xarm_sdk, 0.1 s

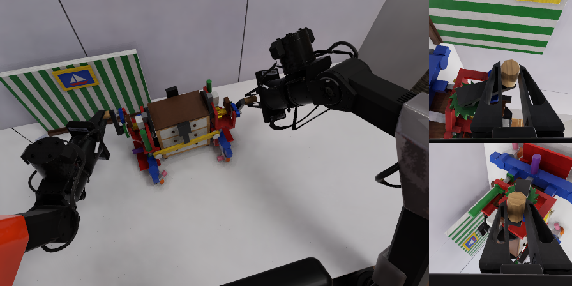R 444 -162 168, 58 34 -74, -79 1 -62, 16. L 487 170 165, 92 -35 -14, 15 1 99, 15. Camera 58 25 663, 51 -13 -85, -26 -97 0
right.set_servo_cartesian([443.7, -162.1, 168.2, -140.2, 15.8, -77.6])
right.set_gripper_position(145)
left.set_servo_cartesian([487.3, 170.4, 164.6, 97.9, 3.6, 69.5])
left.set_gripper_position(136)

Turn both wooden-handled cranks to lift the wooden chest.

right.set_servo_cartesian([430.3, -158.3, 168.1, -130.2, 14.0, -74.7])
right.set_gripper_position(0)
left.set_servo_cartesian([493.9, 169.6, 167.7, 105.9, 6.7, 69.7])
left.set_gripper_position(0)
